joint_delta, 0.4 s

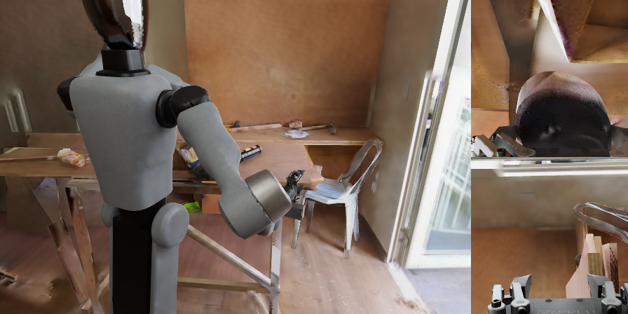R joints -131 40 43 119 141 18 -36, 363 -425 92, 100 -10 0, 0 0 -100, 59. L joints 138 59 -81 -91 12 3 62, 609 200 64, 41 21 -89, -44 90 1, 93. Camera -651 -678 572, 83 43 -36, 46 -89 -1

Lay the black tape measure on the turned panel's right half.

R500500500500500500500501 L414490463470477429536477
